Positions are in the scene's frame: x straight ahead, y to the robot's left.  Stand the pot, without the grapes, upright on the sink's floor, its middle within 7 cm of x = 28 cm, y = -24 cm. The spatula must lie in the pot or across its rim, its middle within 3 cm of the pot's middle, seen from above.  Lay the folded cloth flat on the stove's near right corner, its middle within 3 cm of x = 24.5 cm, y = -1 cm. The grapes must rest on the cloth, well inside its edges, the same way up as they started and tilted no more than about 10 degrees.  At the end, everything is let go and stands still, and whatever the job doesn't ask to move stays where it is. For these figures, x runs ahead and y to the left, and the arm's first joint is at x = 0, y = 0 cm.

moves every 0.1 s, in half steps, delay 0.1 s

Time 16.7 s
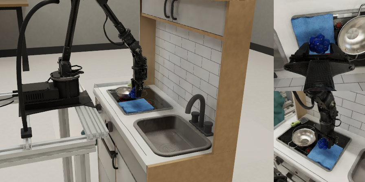C520 R498607523504600501477500597047

R494526489
R492528488
R492526488
R492522488
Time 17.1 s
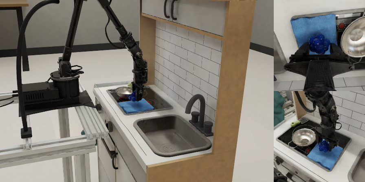C520 R499610522505600501477501597047

R492522490
R492524490
R492520490500500504514
R492512490500500504510
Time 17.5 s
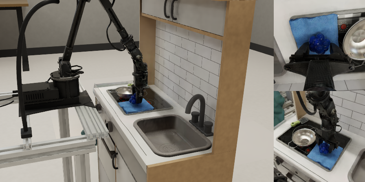C520 R499613522504600500475501597049

R492508490499502502507
R493508492
R493508492
R493508492
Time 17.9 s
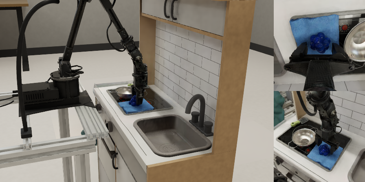C520 R498613522504600500475501597056

R496506494
R495504496
R497502497
hold
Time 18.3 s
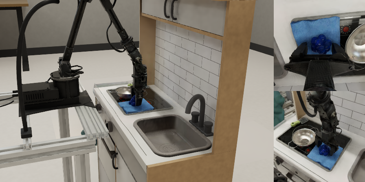C520 R498614521504600500476501597056

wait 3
R501460507
R505418513
R503426538493500497494
R500450564484502491494
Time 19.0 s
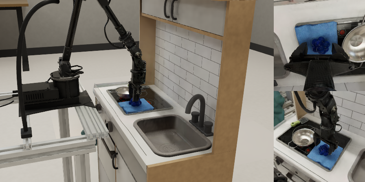C520 R496606520499600497482503598054

R492466582482496492500
R490478566490490493500
R489488568490490493494
R483494576483496494494
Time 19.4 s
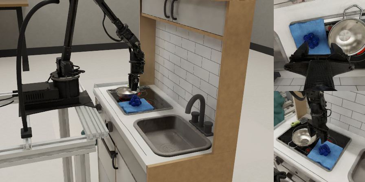C520 R495602530502599486486514598048

R476496592478492495494
R478500569486490498500
R479506565486490498492
R481508566484496497493
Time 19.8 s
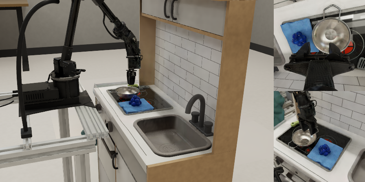C520 R493602540504597476486524596041

R479510572484494497500
R477508562486494498500
R483504547490492498500
R485504539493494497495
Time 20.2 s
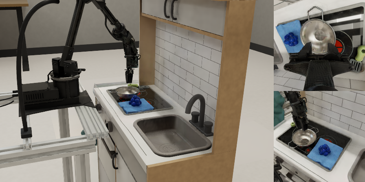C520 R490604550505594466488534593036

R484504535493496497495
R487504534495494498500
R488504532495494498500
R487502529495496498500
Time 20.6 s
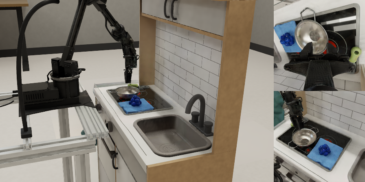C520 R490605554505592462489538592031

R488502527495494498500
R488502527495494498500
R489500526496494498500
R488498521
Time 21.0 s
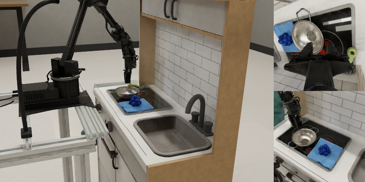C520 R489606556506591460489541591031

R489496515
R492496514
R492496514
R492496514
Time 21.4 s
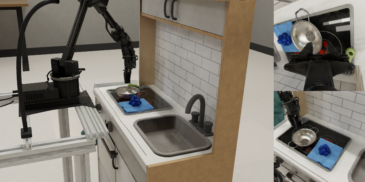C520 R489606557506591459489541590031

R493498510
R495498506
hold
hold
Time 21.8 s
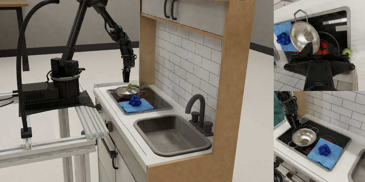C520 R488606559507591459487541590031

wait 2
R500518489
R504536477
R503542475
R500540471
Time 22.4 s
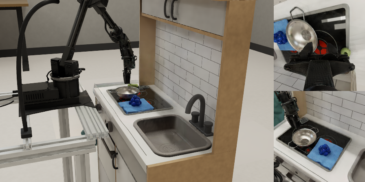C520 R488609559509592461486540591031

R502530477
R502520481
R504512486499504502469
R503508488499504502469
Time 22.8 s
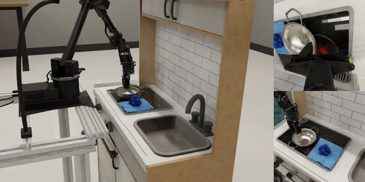C520 R488613557509591460485541590018

R503506488500504500483
R503504488500504500495
R504504491500504500495
R503506488499504502495
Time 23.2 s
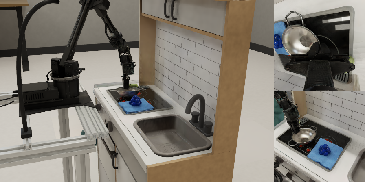C520 R488613557509591460485541590007

R501472492
R500438496
R503428497
R508424506
R509452504
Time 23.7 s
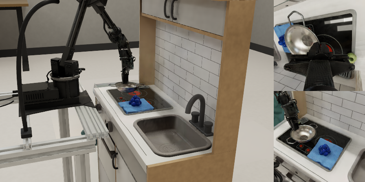C520 R487606555508590457486544589006

R508476501
R506488501
R504490500
R504490500
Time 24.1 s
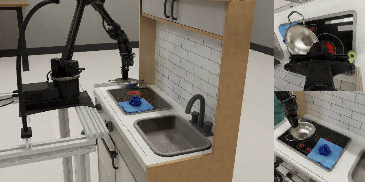C520 R487603555508590457486543589006

R504490502
R504494502
R504498502
hold
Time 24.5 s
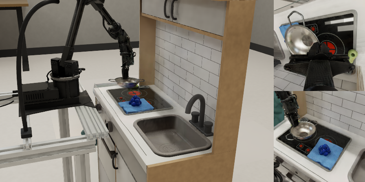C520 R487602555508590458487543589006

hold
hold
R512494473
R524488447500502500496
R525488450
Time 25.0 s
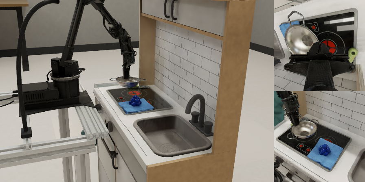C520 R489600553507591459487541590006

R524492443500506500496
R526490437
R530486428499504497496
R532488424499506497496
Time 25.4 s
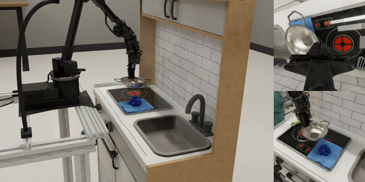C520 R494598543506591459489541590006

R529492425
R531494426500506500496
R529496425500506500496
R530498424498506499496
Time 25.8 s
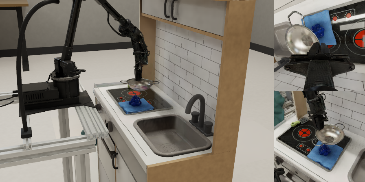C520 R501596530506591459491541591006

R530500424498506499496
R530504424
R532506424500506500496
R532508424500506500496
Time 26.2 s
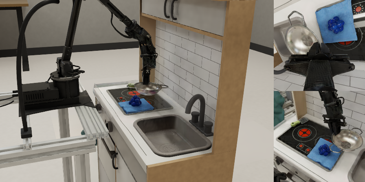C520 R508595514505591459494541591006

R519508452
R517514453497504501496
R524520443497502501496
R529524430500504500496
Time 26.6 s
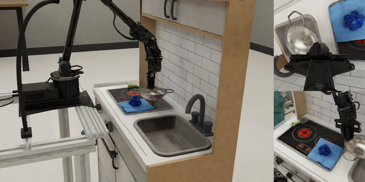C520 R512596504504591458495542591006

R527534429500506500496
R528544433499506502496
R524550436498506504496
R523554438
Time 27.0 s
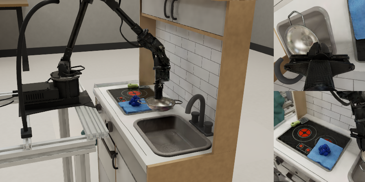C520 R518602492503591458499542591006

R522556442501504503496
R520558441
R518560445499504502496
R517560448
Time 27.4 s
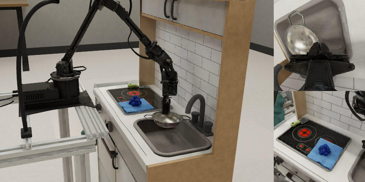C520 R523611481502591458500542591006

R514554458
R506536476
R503534488499500502496
R503536493
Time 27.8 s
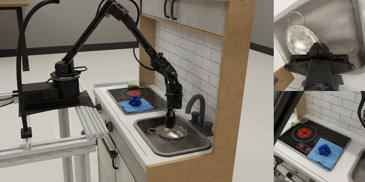C520 R525617476501591458502542591006

R502536495
R499534497
R499530497
R498526499
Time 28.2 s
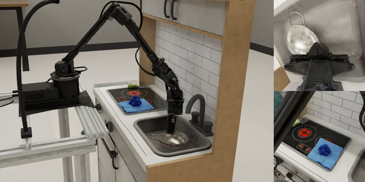C520 R525623475501591458499542591006

R500524500
R500522500
R500522500
R500522500
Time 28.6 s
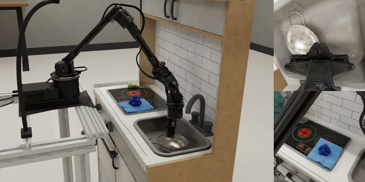C520 R525625475501591458499542591006

R500516500501500498521
R499512502503502499521
R500508500500502500515
R498508499
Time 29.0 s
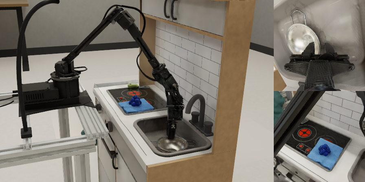C520 R526626475502591458500542591025

R497510501
R497510503
R497508503
R497506501
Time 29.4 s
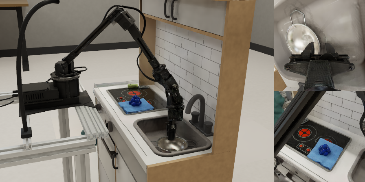C520 R526627475501591458500542591025

hold
hold
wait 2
R498464514
R497426527
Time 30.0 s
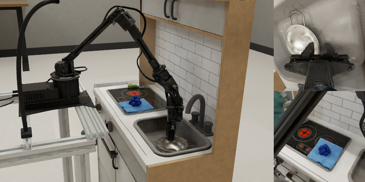C520 R525627475500591458501542591025

R491414555504496495500
R486414579509492489500
R478444593509490491500
R482464595509488491500
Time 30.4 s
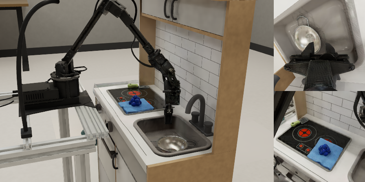C520 R523613483504592461504539592025

R479476591509488491500
R479482591509490491507
R478486593509490489507
R474490591511488490500
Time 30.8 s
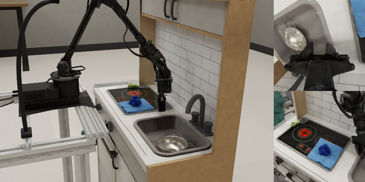C520 R519610498511594467505533594031

R472492591510488492500
R473490589509490491500
R472492591509490491500
R470494592510488492505
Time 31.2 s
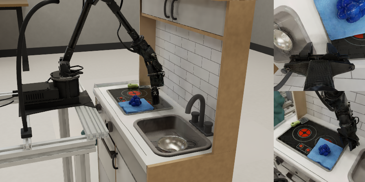C520 R514610512518595473505527596032

R470492592510488492505
R469492589509488491500
R469492589509488489500
R465494587509488491500
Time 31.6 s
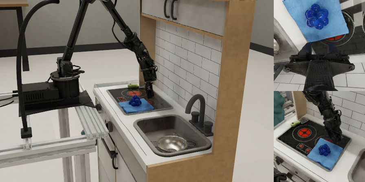C520 R510609527524595480505520598036

R466494586508486493500
R469496589509486491505
R469498589509486491505
R468498591509486491500
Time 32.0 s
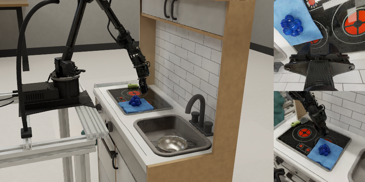C520 R505609540530594485503514599040

R475498561505488494500
R475496561507488494500
R472496573508492493500
R468494586509488491500
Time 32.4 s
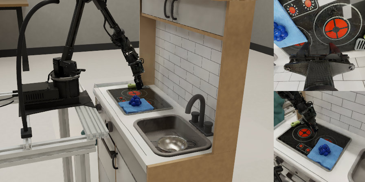C520 R502608551536593491503509600041

R463496587508486493500
R465498574505488494500
R470498563505490494500
R472498553504490495500
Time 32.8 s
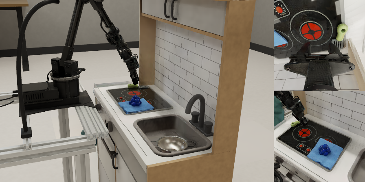C520 R498608564541591498499503600041

R478498540502492496500
R479498532499492497506
R480498530499494497506
R481498527501494498500
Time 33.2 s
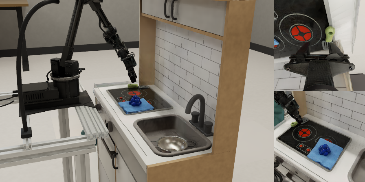C520 R496607569542591500497501600044

R482498525501494498500
R482498525501494498500
R482498525501494498500
R482498525499494497500
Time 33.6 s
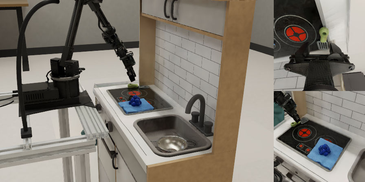C520 R495607572543590502497500600046

R484500517499494497500
R484500512
R487500509
R487500509
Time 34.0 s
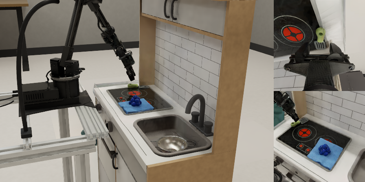C520 R495607574545589502496499600046

R486500507
R487500509
R489500506
R494500504
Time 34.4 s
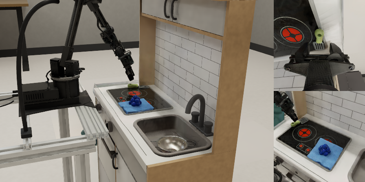C520 R493607575545589503495499600046

hold
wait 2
R505518498
R512536497
R515544496
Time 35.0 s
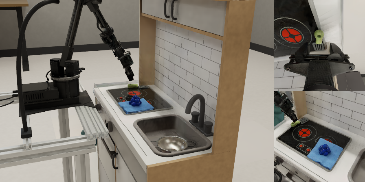C520 R493610575545589502493501600046

R517540497
R514526498
R512518499
R510508498502502501494
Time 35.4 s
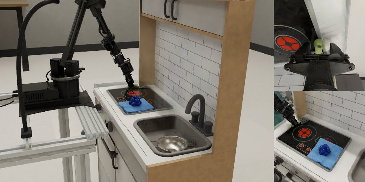C520 R493616575544590502492502600046

R512502499502502501494
R512498499503504499488
R510500498503504499488
R510498498502502501488
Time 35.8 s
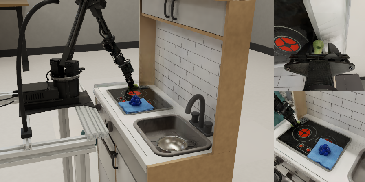C520 R493616575544590502492501600032

R510498498502502501488
R508500497503502499488
R508500497503504499488
R506500496500502500488
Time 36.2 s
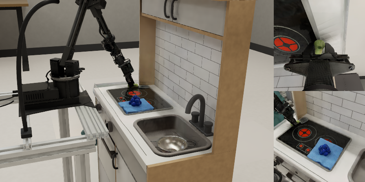C520 R494616576544589504492500600023

R506500496500502500494
R503500497500502500494
R502478496500502500494
R499456497500500500504
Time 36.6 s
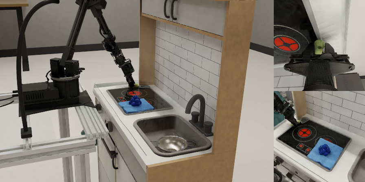C520 R494616575544590503493500600023

R499454497
R503452499
R501472498
R501486498
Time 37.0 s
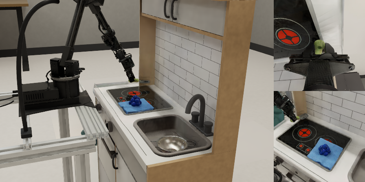C520 R494609576544589504493499600023

R501492498
R500494496
R499494497
R499494497
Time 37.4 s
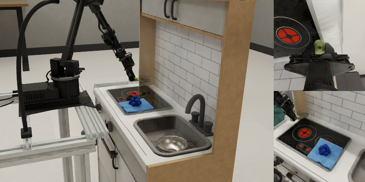C520 R494609576544589504493499600023

R500494500
hold
hold
hold
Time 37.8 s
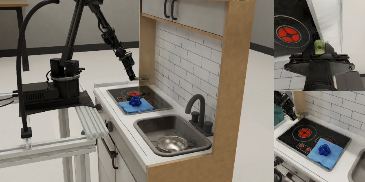C520 R495608576545589504493499600023

hold
R504494471
R510488443498500504500
R512488448
R515486447
R513486438
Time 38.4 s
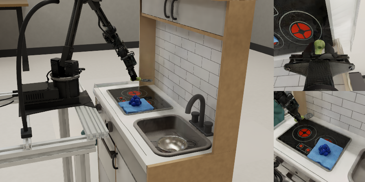C520 R497606566543590503493500600023

R516482426501500503500
R512488453
R514488454
R513490442501500503500
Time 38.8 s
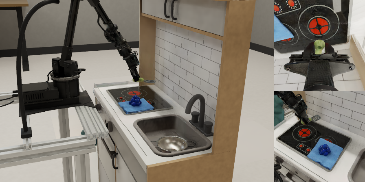C520 R499603556543590503492501600023

R514486425500504504500
R513488451504506502500
R513492451
R512496440501500503500
